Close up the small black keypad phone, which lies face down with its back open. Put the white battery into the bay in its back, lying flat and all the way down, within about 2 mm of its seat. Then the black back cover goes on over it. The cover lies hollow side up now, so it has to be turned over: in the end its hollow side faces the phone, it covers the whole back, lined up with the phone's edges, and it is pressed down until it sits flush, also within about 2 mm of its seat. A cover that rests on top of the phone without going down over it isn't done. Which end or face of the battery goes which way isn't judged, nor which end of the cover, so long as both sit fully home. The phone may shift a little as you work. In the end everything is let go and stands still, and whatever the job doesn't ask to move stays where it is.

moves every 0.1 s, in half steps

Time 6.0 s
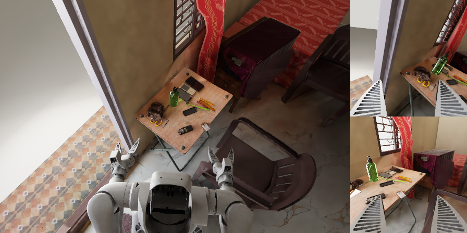C560 R570787363506537593600503492118e543737206 L444788373506536593595469506119e447735211

R496518524490492497494
R492534549479484493494
R491518547486486495500
R492514551486486495493
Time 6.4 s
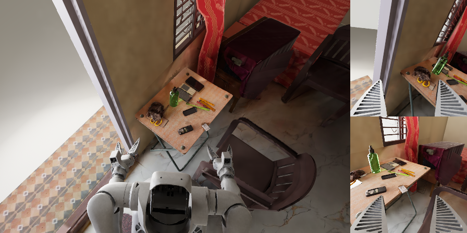C560 R569793369500548588600499500111e550753215 L444788373506536593595469506119e447735211

R490528559480482495493
R492514551486486495500
R494512553486486495494
R490528559479482493493
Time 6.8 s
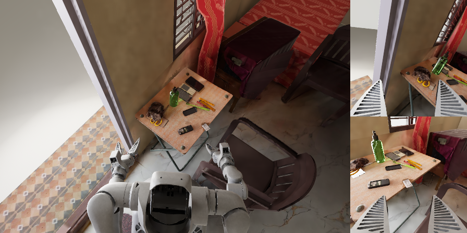C560 R567799377493558581599498510102e562771234 L444788373506536593595469506119e447735211

R500516550485488493500
R496514552485486493493
R492532557479482493493
R512526549479488490500e679458621
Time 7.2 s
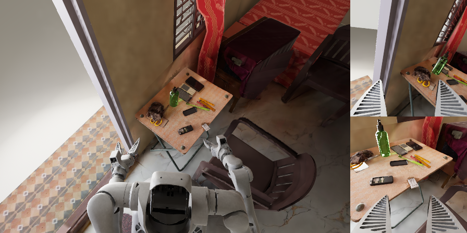C560 R563805386485567573598498521091e582776257 L444788373506536593595469506119e447735211

R517530561475484488493e676440651
R522536575469482486493e664424678
R529524566475486486500e625426647
R542516577479488484493e589426646
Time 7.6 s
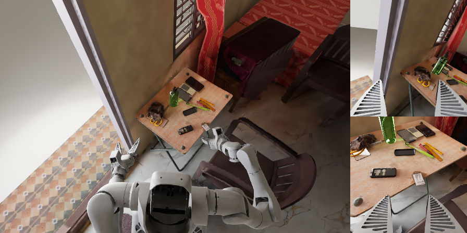C560 R562814393481580557594499533082e604767280 L444788373506536593595469506119e447735211

R530516582481486485493
R517502563489490493500
R513496561490490495494e525448588
R502518550483486493494e519442593
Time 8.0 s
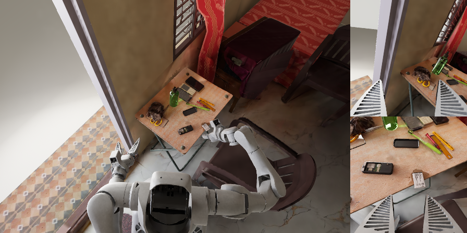C560 R562821401480588543590499543072e610757301 L444788373506536593595469506119e447735211

R515496567489490493500
R512482553
R503490538498496498493
R498510522492492499492e503466542
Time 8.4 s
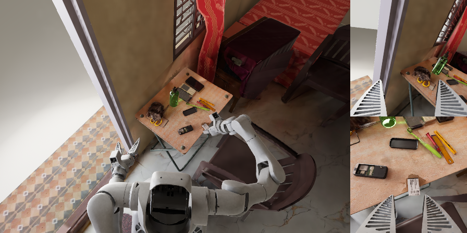C560 R563823408480591536588500548064e610751313 L444788373506536593595469506119e447735211

R498502526492494499500e505460544
R507488540498498498500
R502490532500498498500
R497496520498496498500
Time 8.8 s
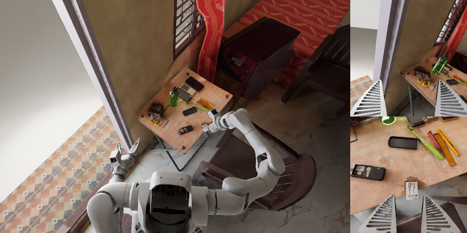C560 R563823413481593532586501551062e610746320 L444788373506536593595469506119e447735211

R497502514e507470520
R499500514498498500500e509466519
R508486527502500500500
R503494520500498498500
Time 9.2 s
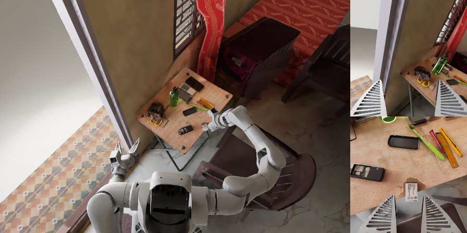C560 R563824415481594529585501552062e610741323 L444788373506536593595469506119e447735211

R499500510
R496498504e507480510
Re508480505
R507486516
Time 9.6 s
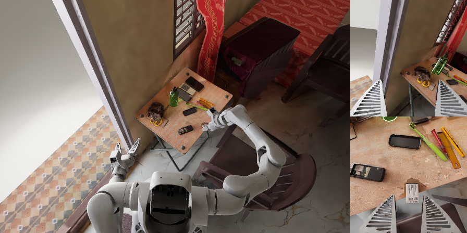C560 R563824415481594529585501553062e611739324 L444788373506536593595469506119e447735211

R503494508
hold
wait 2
R499510512500500502484
R497516520500500502484
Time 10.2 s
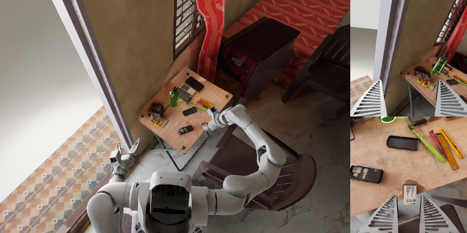C560 R563825417480594529585501553048e610739325 L444788373506536593595469506119e447735211

R495516520500500500493
R495508512e499484514
R494510506e503482510
R501500518
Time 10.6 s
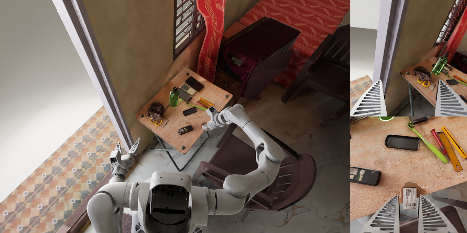C560 R562828419480594529585502553044e610738327 L444788373506536593595469506119e447735211

R499506510
R496510504
R498508502
R500510500e502488504
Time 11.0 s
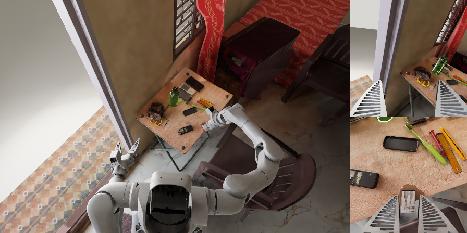C560 R562830419480594529585502553044e609738328 L444788373506536593595469506119e447735211

R500512498e504486504
R503498508
R502500504
R502506500
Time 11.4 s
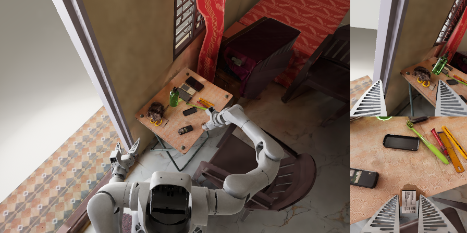C560 R562831420480594529585501553044e610736328 L444788373506536593595469506119e447735211

R502506498
R500504498
R500504498
R500504498
R500504498
hold
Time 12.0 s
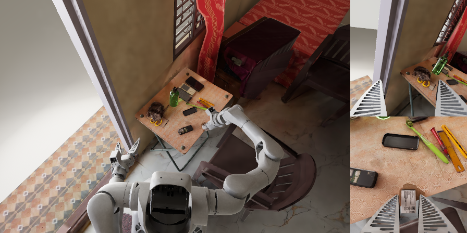C560 R562831420481594529585501552044e609736328 L444788373506536593595469506119e447735211

R500500498498500500495
R500500498500500500495
R502500500500500500494
R502500500500500500494
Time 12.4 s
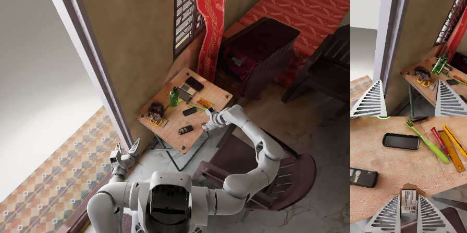C560 R562831420480594529585502553037e609736328 L444788373506536593595469506119e447735211

R500500500500500500494
R500500500500500500494
R500500500500500500494
R500500500500500500494
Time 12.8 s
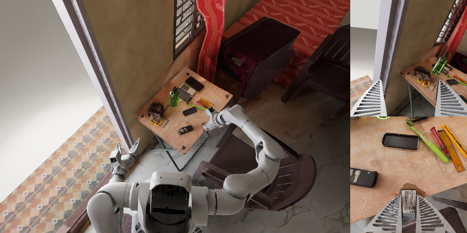C560 R562831420480594529585502553031e609736328 L444788373506536593595469506119e447735211

R500500500500500500495
R500500500500500500495
R500500500500500500507
hold
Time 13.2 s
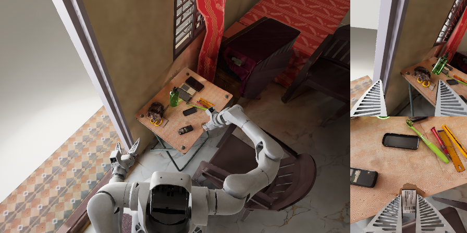C560 R562831420480594529585502553031e609736328 L444788373506536593595469506119e447735211

hold
hold
R494478498
R486458497
R472450498500484500500
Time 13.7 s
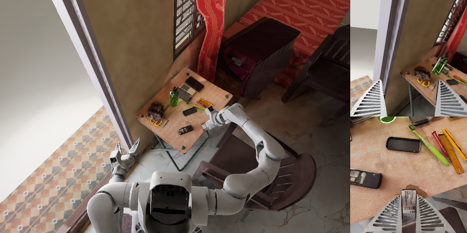C560 R560828419480594529585502553031e610735328 L444788373506536593595469506119e447735211

R462456495500468500500
R457464493500462500500
R456466499502462500500
R456476501502462502500
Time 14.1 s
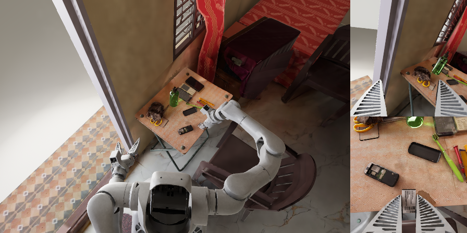C560 R552822416474594521567502574031e610729332 L444788373506536593595469506119e447735211

R458484503502462502500
R462490503502462502500
R462492503502462502500
R462492501502462502500
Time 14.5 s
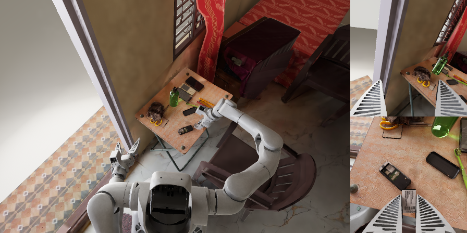C560 R547822415469594514547502588031e609726334 L444788373506536593595469506119e447735211

R462492501502462502500
R464494499502462502500
R464496499502462500500
R462498497500460500500
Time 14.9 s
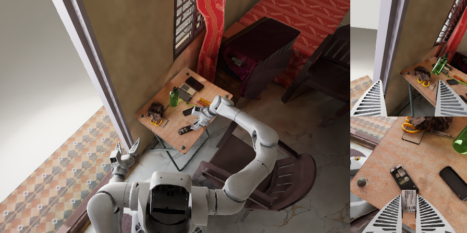C560 R540822413466594504518502598031e605725339 L444788373506536593595469506119e447735211

R462496497500460502500
R462498497500462502500
R464500497500462500500
R464500495502460500500
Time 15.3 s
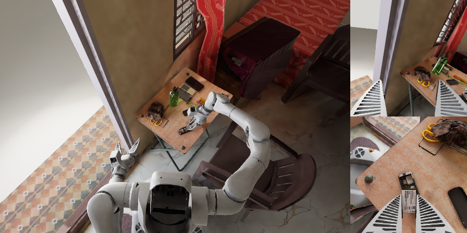C560 R534822412466594495490502599031e598725344 L444788373506536593595469506119e447735211

R464498495502460500500
R463504493500468500500
R466508495500478500500
R471510492500482500500
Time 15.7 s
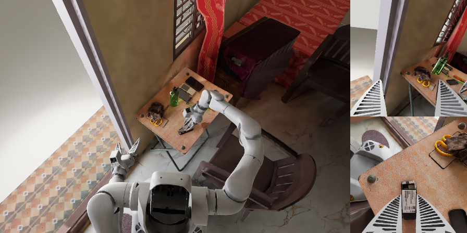C560 R529822412467594489472501596031e591726347 L444788373506536593595469506119e447735211

R477508492498486500500
R481508493498488500500e479488514
R488508495500492500500e487484511
R487494509
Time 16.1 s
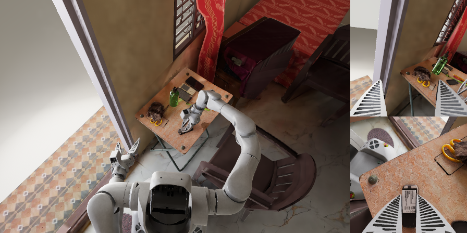C560 R526824410469594486464502593031e587725350 L444788373506536593595469506119e447735211

R494502504
R496508500
R498512500
R498512498
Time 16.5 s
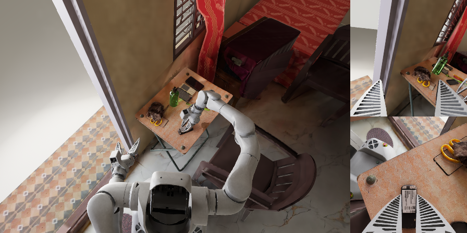C560 R525825411468594486464502593031e586725350 L444788373506536593595469506119e447735211

R498508498e496490504
R498504500e496488504
R495492508
R496496504
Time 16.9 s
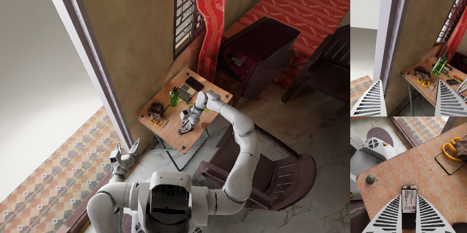C560 R525826411469594486463502593031e586724350 L444788373506536593595469506119e447735211

hold
hold
R496502502
R494506502
R494508500
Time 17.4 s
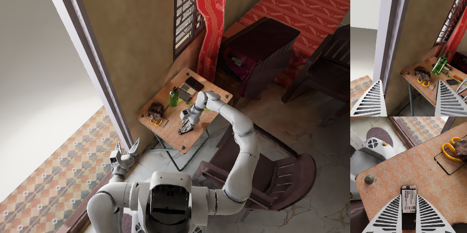C560 R525827411468594486464502593031e585725350 L444788373506536593595469506119e447735211

R496508500
R498508500
R498506500
R498506500e496490504
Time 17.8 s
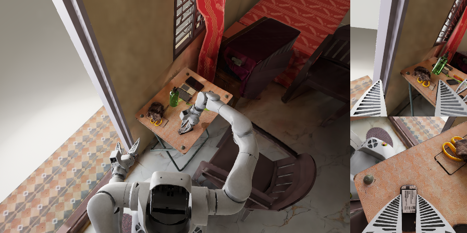C560 R525828411468594486464502593031e585725350 L444788373506536593595469506119e447735211

R498506500e496488506
hold
hold
hold
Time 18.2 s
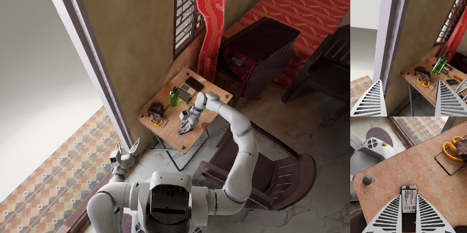C560 R524829411468594486464502593031e584724351 L444788373506536593595469506119e447735211

hold
R502500500500500500514
R502500500500500500512
R500500500500500500508
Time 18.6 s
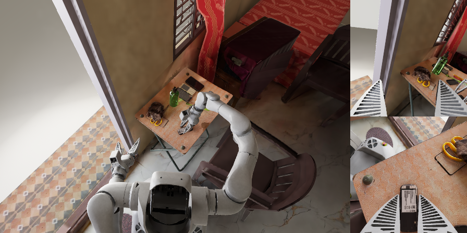C560 R524829411468594486463502593041e585724351 L444788373506536593595469506119e447736212

hold
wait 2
R502478500 L502496524488510497500
R500456500 L504492548473518494500
R511444519500516502500 L521476563473522488500e458726686
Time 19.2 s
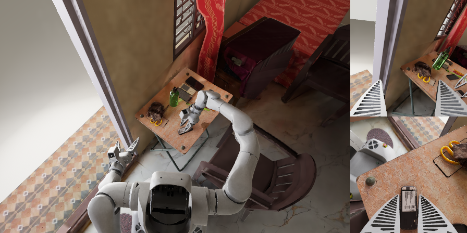C560 R524823411467593486465502594042e587721351 L442790376511545589595468505119e443747218

R521442537502530506500 L529472568471524484500e385698707
R519460535502524506500 L530472554477520488500e349638686
R516484527502524506511 L540480547473524486500e311594684
R512500527505534508511 L550478546470526480500e281546681
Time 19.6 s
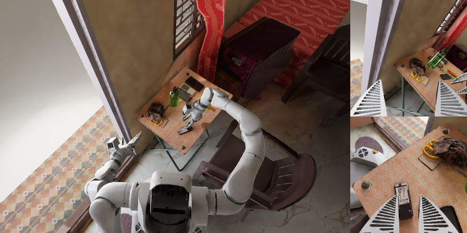C560 R527818417461592495483498599049e593718349 L448790383520551584590456505119e430764236

R514504529505540508514 L558480546468526472492e274508671
R516504529503538508510 L561486544465524464492e281480663
R518506527503538508513 L561492542461518459492e303460653
R518508525503538508509 L563504539459514455500e334450641
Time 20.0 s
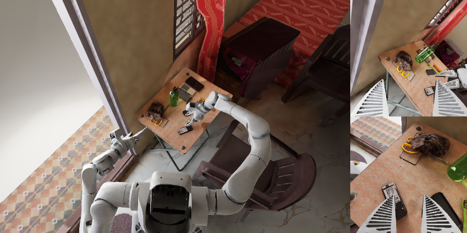C560 R528819423456590508508495600063e599718345 L457787388536554576582443502109e409765251

R518510523503538510513 L559514538459510457494e373448622
R518510523501538510510 L545516539467504464500e417456596
R520512521501540508513 L539510537478502470494
R518512523503538508509 L547506533480502467495
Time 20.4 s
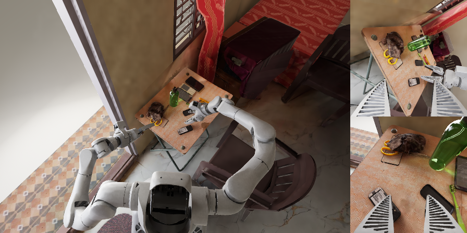C560 R530820430454586524538494592079e605721340 L471790395558557558561422515100e391758272

R517512519503538508512 L549504533482502467493e468474559
R518512521501538508509 L549502535482500467500e466466559
R517514519501538508513 L542510531480500469494
R518514521503538508510e506538477 L545506533480502469500
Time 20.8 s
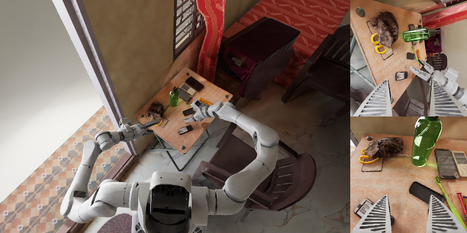C560 R532820436458582539563495578094e607725336 L482791400572549549541413527091e387755283

R517516517501536508513e504542478 L547502535482502467494
R519526511499536508509 L547498539482500467500e505502562
R517522513501536508513 L549498535481502465494e511504561
R515516517503536508510 L543502537482502467500
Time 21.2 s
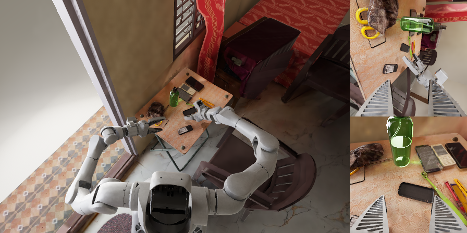C560 R536823441465579551582498558109e607732333 L493793405583538541521411540083e390757295

R512512521503538510513 L549500536482502467494
R510512523503538510509 L551496536481500465500
R503508510500520506505 L551494536481500465494
R494504498 L551496534481502465495
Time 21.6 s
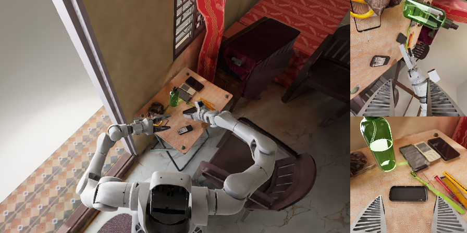C560 R538824445473577558591501541118e606736331 L503794411591523535500415553074e398762307

R496498500 L547494535484502467493
R496498500 L540492531488500473500
R496498500 L534492526490500479500e549520536
R496498500 L519492515493500486500e536516519
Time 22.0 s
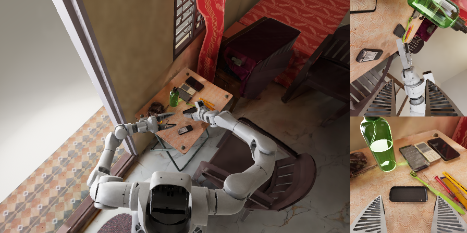C560 R538824445473576558591502541118e606737331 L510794416594511533487422561068e406765316

L519492511495500488500
L519496511495502488500
L519498509493502488500
L513494511495500490500
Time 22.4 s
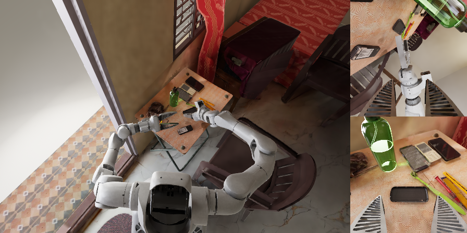C560 R537824445472576558591502541118e606737331 L513794418595506532483425564068e410766319

L511496507497500492500
L510496505497500492500
L511496507495500492500
L511496507495500492500
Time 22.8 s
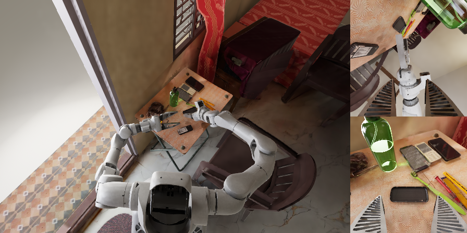C560 R537824445472576558591502541118e606737331 L515794419595502532479428566068e414767322

L508496505498500494500e523506510
L506496504e518506505
L506500500
L502502498
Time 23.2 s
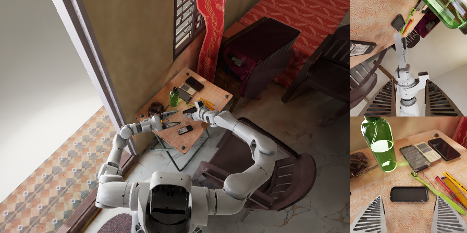C560 R537824445472576558591502541118e606737331 L515794420595499532477429567068e416767323

hold
hold
R493510515
R488516525
R486518525
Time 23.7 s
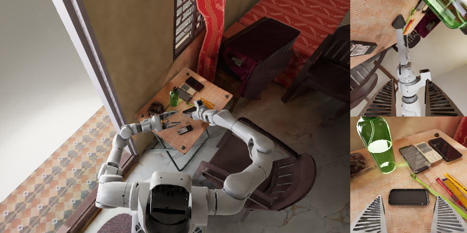C560 R536826448472577558591502541118e604737333 L515794419595500532477429567068e416767323

R488514521502498500500
R493510511
R494512504
R496516504
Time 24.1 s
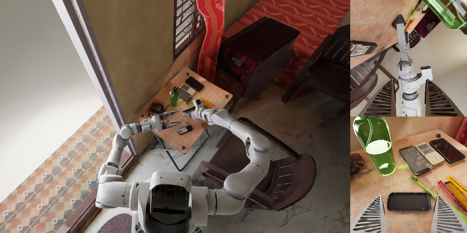C560 R535828451472576559591502541118e601739335 L515794419595500532477429567068e416767323

R496516504
R498514504
R498510502
R500510500
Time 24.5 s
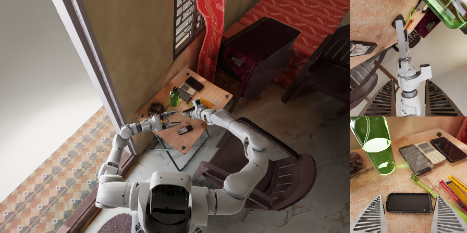C560 R534830452472576559591502541118e600740335 L515794419595500532477429567068e416767323

R500512500
R500512498
R500510498
R500508498
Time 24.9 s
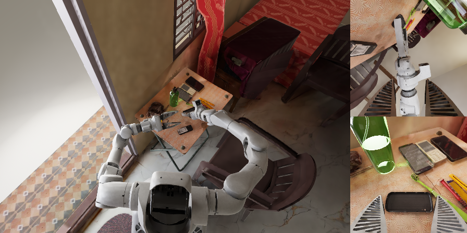C560 R534831452472576559591502541118e599740335 L515794419595500532477429567068e416767323

R500506500
R500504500
hold
hold
hold
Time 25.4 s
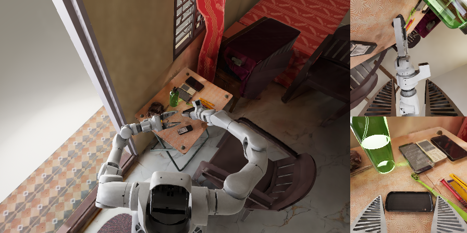C560 R534832452472576559591502541118e599740335 L515794419595500532477429567068e416767323

hold
R500500500500500500495
R500500500500500500495
R500500500500500500494
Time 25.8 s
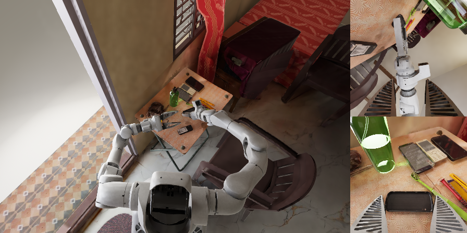C560 R534832452472576559591502541113e599740335 L515794419595500532477429567068e416767323

R500500500500500500494
R500500500500500500494
R500500500500500500494
R500500500500500500494
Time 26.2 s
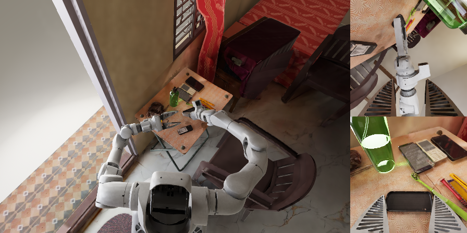C560 R534832452472576559591502541105e599740335 L515794419595500532477429567068e416767323

R500500500500500500494
R500500500500500500495
R500500500500500500495
R500500500500500500507
